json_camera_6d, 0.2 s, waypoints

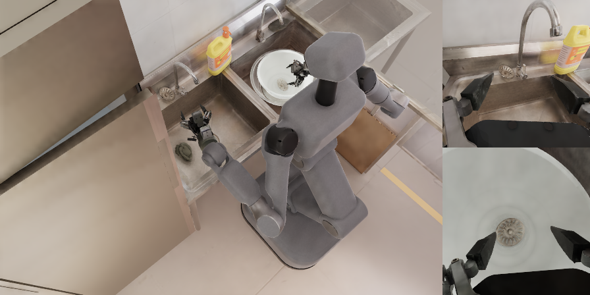R 365 -395 2109, -55 4 84, -4 -100 2, 88. L -137 -176 1706, -38 -70 61, 92 -36 16, 88. Camera 1673, 0 -41 -91
{"right": {"position": [0.365, -0.395, 2.109], "rotation": [-0.836, 0.025, -0.548, -0.044, -0.999, 0.023], "gripper": 0.088}, "left": {"position": [-0.137, -0.176, 1.706], "rotation": [-0.106, -0.621, -0.777, 0.920, -0.359, 0.160], "gripper": 0.088}}

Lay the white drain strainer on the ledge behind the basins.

{"right": {"position": [0.366, -0.390, 2.122], "rotation": [-0.861, 0.019, -0.508, -0.091, -0.989, 0.118], "gripper": 0.088}, "left": {"position": [-0.137, -0.176, 1.706], "rotation": [-0.106, -0.621, -0.777, 0.920, -0.359, 0.160], "gripper": 0.088}}
